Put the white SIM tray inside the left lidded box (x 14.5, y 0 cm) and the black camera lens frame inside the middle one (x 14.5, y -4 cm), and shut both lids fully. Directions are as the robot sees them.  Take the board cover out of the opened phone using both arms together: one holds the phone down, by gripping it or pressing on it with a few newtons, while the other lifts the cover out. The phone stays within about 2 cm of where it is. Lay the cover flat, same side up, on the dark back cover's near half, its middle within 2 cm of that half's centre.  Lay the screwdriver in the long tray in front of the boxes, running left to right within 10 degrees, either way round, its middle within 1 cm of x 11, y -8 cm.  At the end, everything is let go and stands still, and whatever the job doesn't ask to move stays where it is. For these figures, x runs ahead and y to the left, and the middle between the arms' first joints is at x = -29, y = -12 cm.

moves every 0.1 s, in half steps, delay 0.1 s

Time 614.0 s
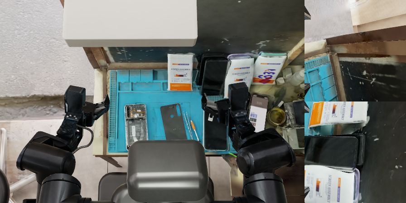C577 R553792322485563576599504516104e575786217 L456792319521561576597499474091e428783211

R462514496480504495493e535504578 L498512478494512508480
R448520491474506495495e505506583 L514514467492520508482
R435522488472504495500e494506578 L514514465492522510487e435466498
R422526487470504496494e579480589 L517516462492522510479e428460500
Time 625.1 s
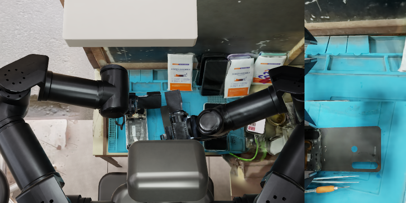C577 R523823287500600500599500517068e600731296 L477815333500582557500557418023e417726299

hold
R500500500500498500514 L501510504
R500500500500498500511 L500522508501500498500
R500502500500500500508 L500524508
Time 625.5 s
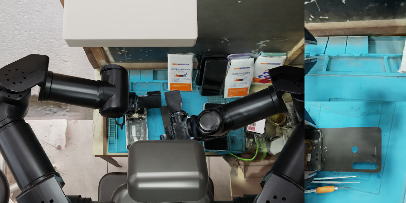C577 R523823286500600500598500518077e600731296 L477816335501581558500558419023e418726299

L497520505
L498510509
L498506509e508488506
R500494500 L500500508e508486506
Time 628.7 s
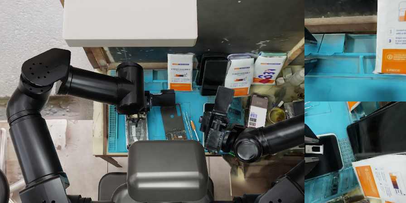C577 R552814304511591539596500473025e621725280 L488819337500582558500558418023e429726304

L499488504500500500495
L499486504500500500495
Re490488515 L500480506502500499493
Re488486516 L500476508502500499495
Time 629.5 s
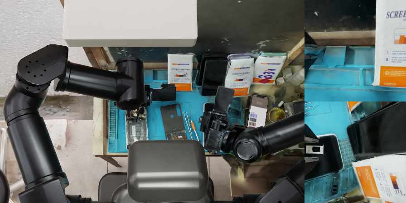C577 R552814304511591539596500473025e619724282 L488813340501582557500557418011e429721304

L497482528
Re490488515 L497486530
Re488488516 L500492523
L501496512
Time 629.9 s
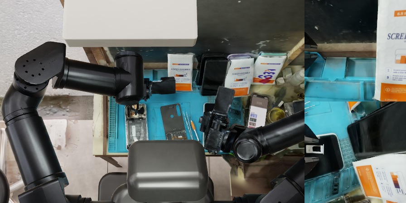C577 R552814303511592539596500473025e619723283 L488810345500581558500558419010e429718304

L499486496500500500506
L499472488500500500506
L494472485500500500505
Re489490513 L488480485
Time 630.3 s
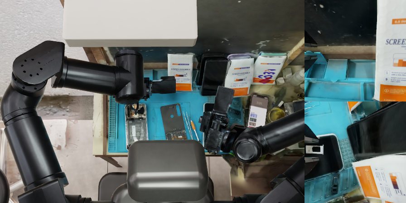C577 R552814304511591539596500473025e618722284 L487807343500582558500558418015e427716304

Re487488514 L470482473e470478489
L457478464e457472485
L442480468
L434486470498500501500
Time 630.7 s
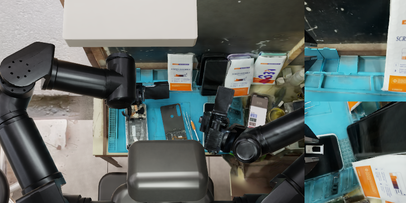C577 R552814303511591539596500473025e617721285 L479803337500582558500558418016e420713301

L444492475
L442494476496500501500
Re489490511 L435494474
Re489490513 L432494477496500501500
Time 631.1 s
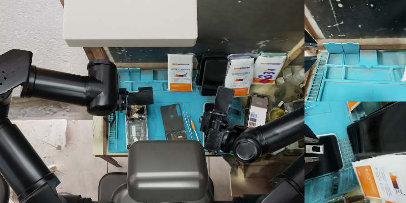C577 R552814303511592539596500473025e617720285 L467802332500583556500556417016e408710295

L433494474
L429494475498500501500
L433496474496500499500
L433494472
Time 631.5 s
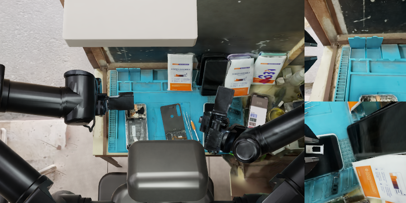C577 R552814303511592539596500473025e616719286 L455801328501584555500555416016e397708285

L431492473496498501500
L433496472
Re489492511 L442494478498500499500
Re489490511 L451496478
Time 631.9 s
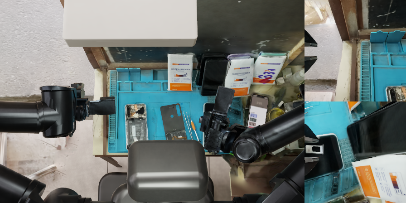C577 R552814303511592539596500473025e615719287 L441800323501585552499552415016e386706270

L458496482
L467498486498498501500
L476498488
L484496494
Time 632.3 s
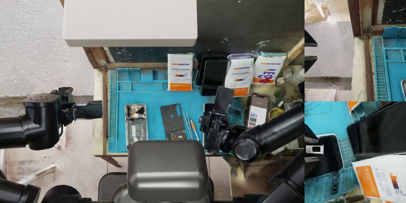C577 R552814303511592539596500473025e615718288 L434799320500586551500551414016e380706260

L486498493
L488498493
L490500492
Re490494509 L490498494
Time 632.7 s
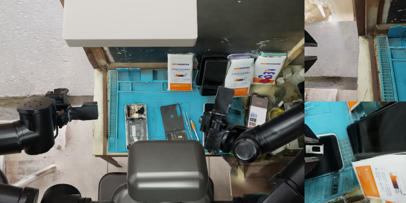C577 R552814304511591539596500473025e614718288 L431799319500586551500551414016e379706255

Re490494509 L490498494498500499500
L490498494e490518470
L494498500e491522475
L499502496
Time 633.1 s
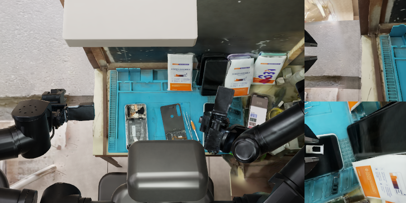C577 R552814303511592539596500473025e613717289 L429799319500586551500551414016e377708251

hold
hold
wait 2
R499506502
R499510502
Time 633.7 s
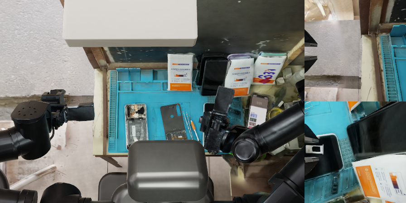C577 R552814304511592539596500473025e613717289 L429799318501586551500551414016e377709250

R501510504
R499510504500502500500
R499512504
R499512504
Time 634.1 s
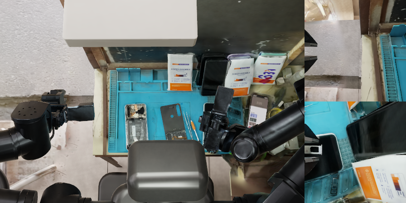C577 R552816304511592539596500473025e613718289 L429799318501586551500551414016e377709250

R501508502
R501506502
R498506501
R499506502
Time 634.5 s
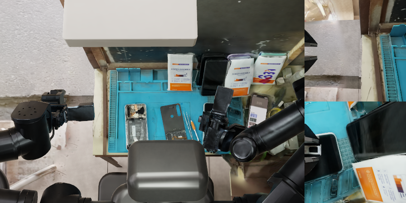C577 R552818304511592539596500472025e612719290 L429799318501586551500551414016e377709250

R500500500
R500500500
hold
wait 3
R500500500500500500475
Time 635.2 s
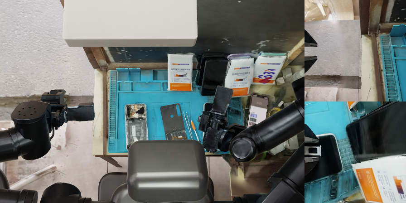C577 R552818305511592539596500472025e612719290 L429799318501586551500551414016e377709250

R500500500500500500475
R500500500500500500485
R500500500500500500486
R500500500500500500486
R500500500500500500486
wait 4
R500494500
R500488500
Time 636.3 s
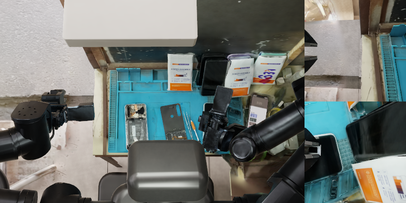C577 R552818305511592539596500472014e612719290 L429799318501586551500551414016e377709250

R491472504
R482460509502498499490
R455462518506494500490
R438472523506494500490
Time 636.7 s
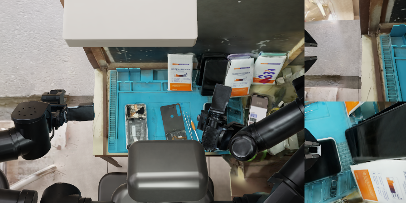C577 R549812305511591539596499473014e611717291 L429799318501586551500551414016e377709250

R437482521506494500490
R435488521506492500490
R431492522506492498490
R426490524506492498490
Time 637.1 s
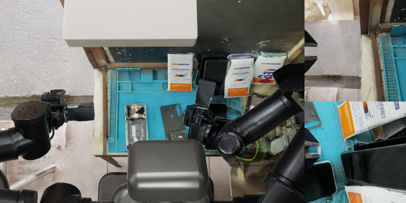C577 R535809310510589544598500478014e599717298 L429799318501586551500551414016e377709250

R448494516504494501490
R448494516504494501490e442488524
R439494520506494498490e429486527
R423486529508490500490
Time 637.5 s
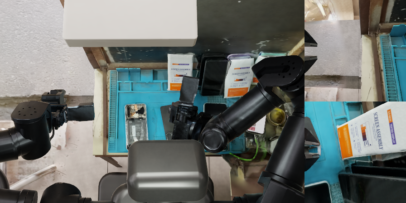C577 R526808313509588546598500481014e590717303 L429799318501586551500551414016e377709250

R449490520506494500490
R449496520506494500490
R440500524506494498490
R427500530506492498490
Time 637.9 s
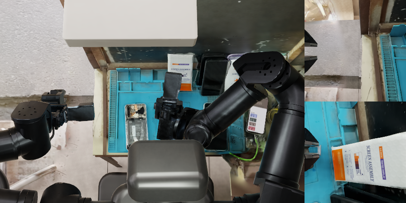C577 R513807318507586551599500487014e578717306 L429799318501586551500551414016e377709250

R451500519504494501490
R452502521504494501490
R444506529506492498490
R431506537508492500490
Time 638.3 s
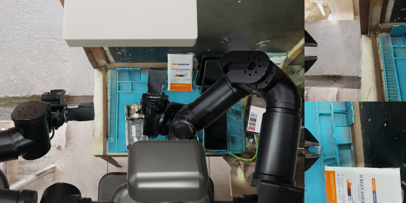C577 R504808323505585553600499491014e571718307 L429799318501586551500551414016e377709250

R452506523506494500490
R454506522504494501490
R444508529506492500490e472530497
R436508533508492500490e470536496
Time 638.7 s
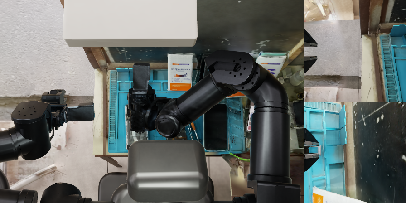C577 R491809330502581558600500497014e562721307 L429799318501586551500551414016e377709250

R456510520
R463510518502498501490
R468510521502496501490
R472510518e490532494
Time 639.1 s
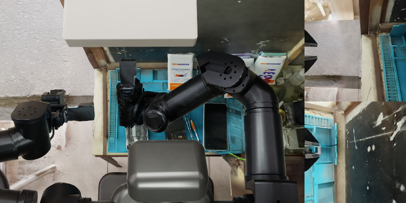C577 R484811334500580560600500500014e558725306 L429799318501586551500551414016e377709250

R475508515e496536493
R482510511501500502490
R486508510
R489504505
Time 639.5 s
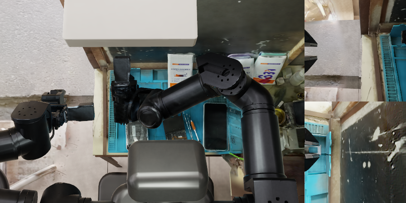C577 R480813337499580561600500501014e556730305 L429799318501586551500551414016e377709250

R491504504e503522495
R491506504e505528495
R495510505
R496508507
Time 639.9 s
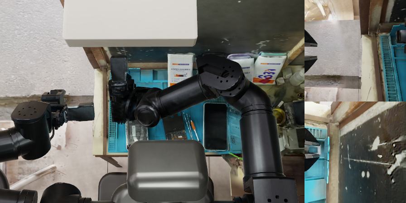C577 R478814338499580561600500502014e555733305 L429799318501586551500551414016e377709250

R494504508
R493502504
Re503512497
Re505512497
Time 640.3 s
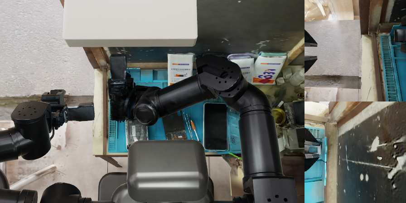C577 R477814339499579561600500502014e555734304 L429799318501586551500551414016e377709250

hold
hold
R502498501
hold
hold
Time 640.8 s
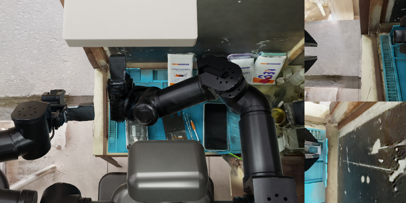C577 R477815339499580561600500501014e555735304 L429799318501586551500551414016e377709250

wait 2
R502504506
R504508509
R504510507502500499490
R503512503
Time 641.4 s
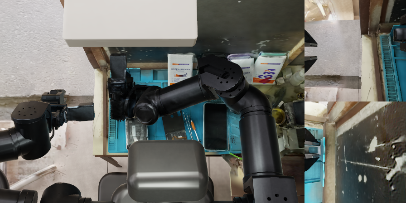C577 R477815340499579561600500501014e556736304 L429799318501586551500551414016e377709250

R501514502e506524492
R499510502e508528492
R502512501
R504508499
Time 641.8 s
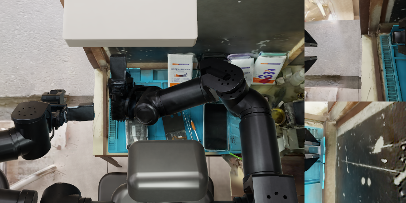C577 R477817340499579561600500502014e556739303 L429799318501586551500551414016e377709250

R502506499
R501504498
R501504498
R501504498500500500514e505514495
R501504498500500500506e505514495
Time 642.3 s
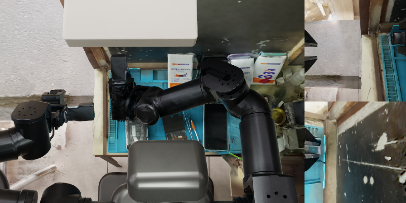C577 R477817340499578562600500502015e557740302 L429799318501586551500551414016e377709250

R501504496
hold
hold
hold
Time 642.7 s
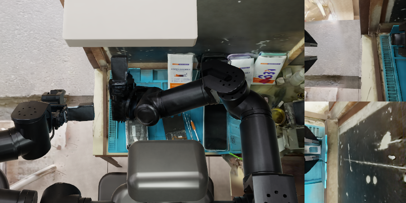C577 R478818340499579561600500501020e557741302 L429799318501586551500551414016e377709250

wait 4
R500496500
R499492498
R500476492
R501462487
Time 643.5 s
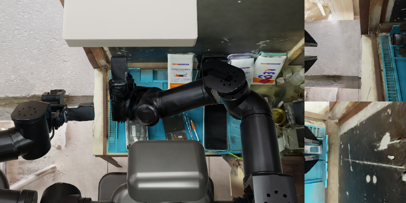C577 R478816339499579561600500501020e559741302 L429799318501586551500551414016e377709250

R517456479500492500500
R538458471500484500500e566482507
R557470475502480499500e586482504
R566482474500480500500
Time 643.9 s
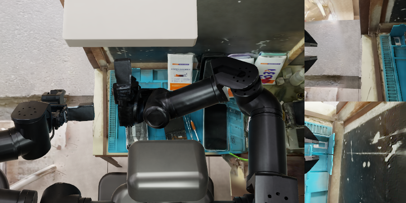C577 R484809333493579561599500511020e569737303 L429799318501586551500551414016e377709250

R568490476500478500500
R569490478500478500500
R572492477500478500500
R572490477500478500500
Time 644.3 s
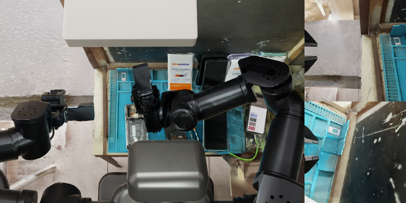C577 R495807328484579559597500525020e584732302 L429799318501586551500551414016e377709250

R574492476499478498505
R572490477501478498505
R573490479502478499500e589476454
R575492478500478500500e589478446
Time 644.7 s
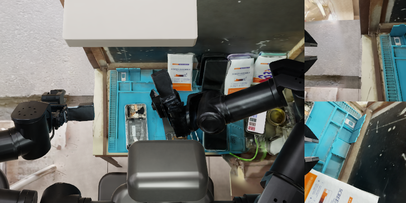C577 R510805322473579555590500544024e603725295 L429799318501586551500551414016e377709250

R575496480498480499500
R573496481499478498500
R575498486499478498500
R578502490498480499500
